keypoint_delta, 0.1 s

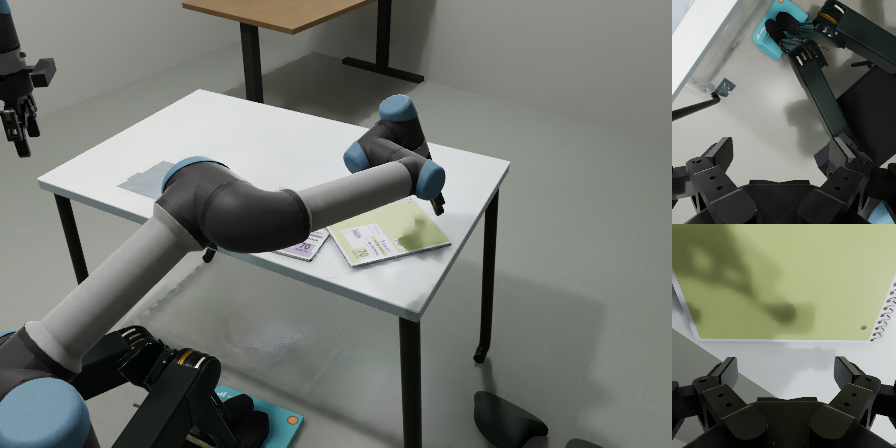R 229 814 1246, 35 93 14, -37 0 93, 85. L -620 574 1098, 1 100 -2, 20 -2 -98, 85. Camera 877, 0 58 82, 100 0 0

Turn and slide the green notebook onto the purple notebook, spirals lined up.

R535520480506497502507497503 L500500500
